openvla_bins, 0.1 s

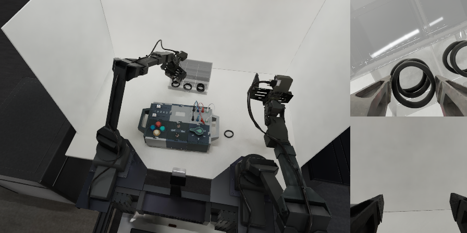R 354 -146 827, 12 -81 58, 99 13 -2, 67. L 5 -212 1217, 17 37 91, 78 52 -36, 43. Camera 976, 0 -56 -83

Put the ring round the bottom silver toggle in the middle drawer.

128 128 128 128 128 128 255 128 128 128 128 128 128 90
